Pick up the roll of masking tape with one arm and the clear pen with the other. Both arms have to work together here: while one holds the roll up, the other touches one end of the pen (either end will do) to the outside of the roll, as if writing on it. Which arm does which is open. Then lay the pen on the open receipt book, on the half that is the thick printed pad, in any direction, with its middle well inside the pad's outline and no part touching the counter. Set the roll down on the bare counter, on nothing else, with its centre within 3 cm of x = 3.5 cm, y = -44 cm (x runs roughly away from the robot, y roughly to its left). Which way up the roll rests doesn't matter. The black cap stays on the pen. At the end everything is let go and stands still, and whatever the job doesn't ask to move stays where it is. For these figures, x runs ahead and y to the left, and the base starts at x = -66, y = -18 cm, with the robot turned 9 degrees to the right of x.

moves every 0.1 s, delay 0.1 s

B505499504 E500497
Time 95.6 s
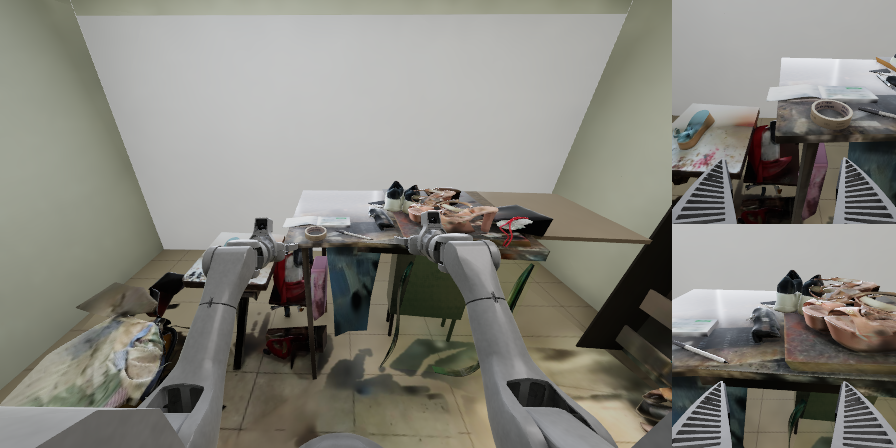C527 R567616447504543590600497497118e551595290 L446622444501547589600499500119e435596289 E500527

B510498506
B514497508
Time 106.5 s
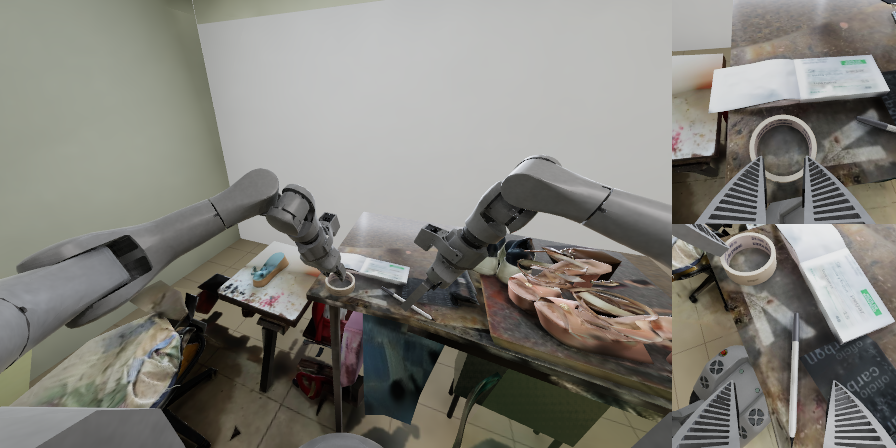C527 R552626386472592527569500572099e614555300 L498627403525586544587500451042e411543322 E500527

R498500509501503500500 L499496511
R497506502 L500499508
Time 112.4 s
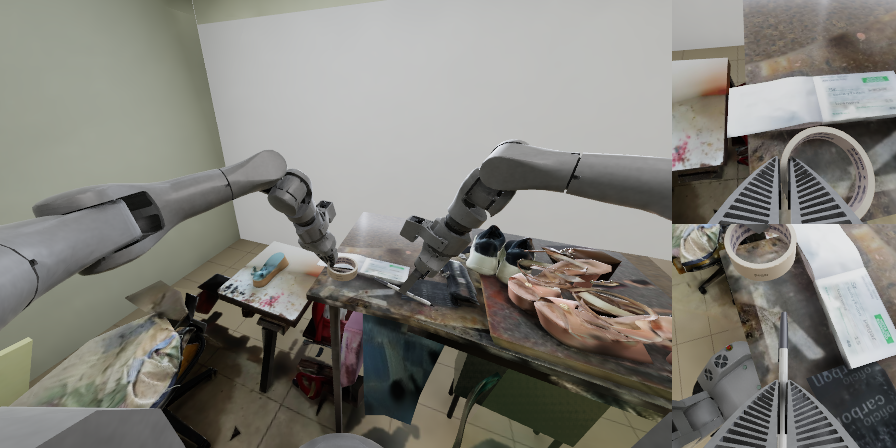C527 R543621389470593521559500581006e613536309 L497620418525587543587500451009e418529328 E500527

R491488504501495500494 L512491499
R497496502 L505495501e503494502
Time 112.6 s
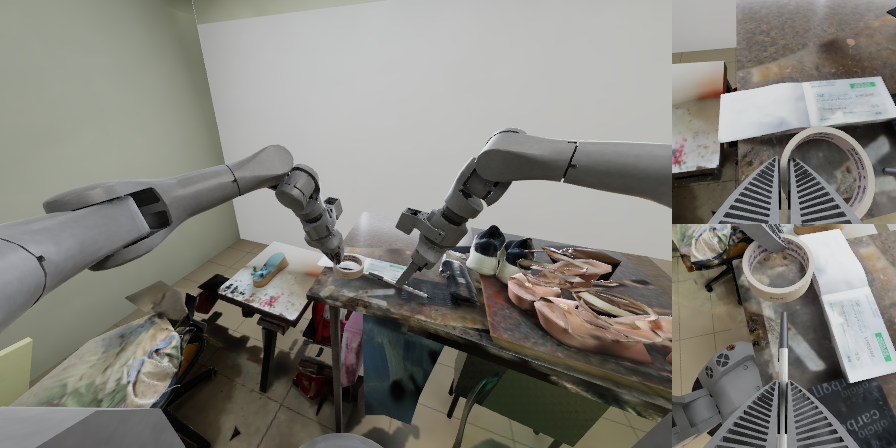C527 R541618390469593521555500583006e612534310 L500619417525587543587500450009e420528329 E500527

L501497502e502494501
L501497503
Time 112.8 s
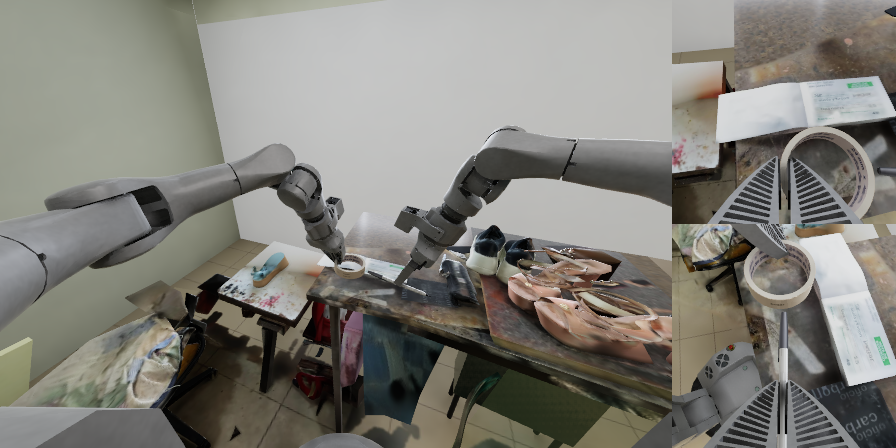C527 R541618390469593521555500583006e612533310 L500619417525587543587500450009e420528329 E500527

L501498502
hold
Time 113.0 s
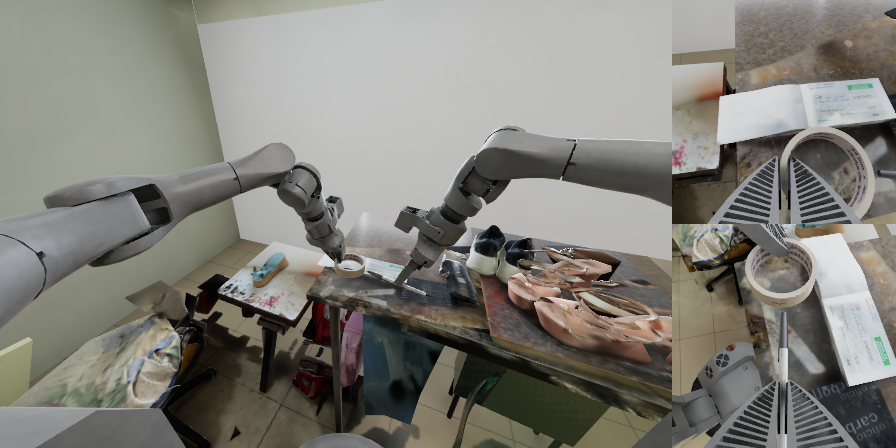C527 R541618390469593521555500584006e612533310 L500618418525587544587500450009e420527329 E500527

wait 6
R497500502
R494499504
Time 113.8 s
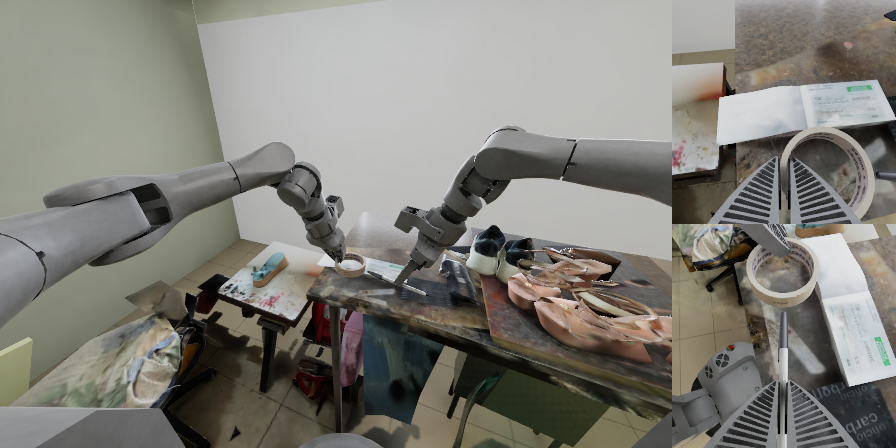C527 R540618390469593521555499584006e612533311 L500618418525587543587500450009e420527329 E500527

R493498504
R495499501
